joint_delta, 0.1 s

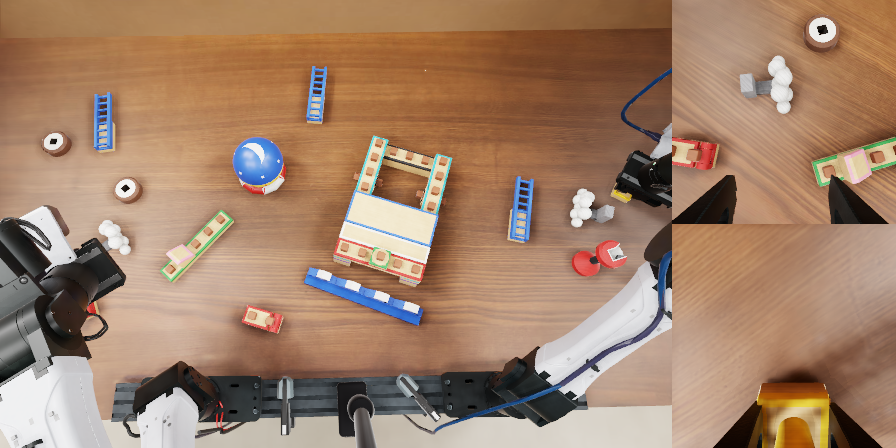R joints -40 131 98 -46 -2 -7, 366 -550 16, 14 -10 -98, -54 -84 0, 31. L joints 32 49 47 -53 0 1, 195 377 190, 48 30 -82, 53 -85 0, 43. Camera 61 29 780, 30 -1 -95, -2 -100 0

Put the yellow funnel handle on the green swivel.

R500487520469500500469 L500500500500500500501
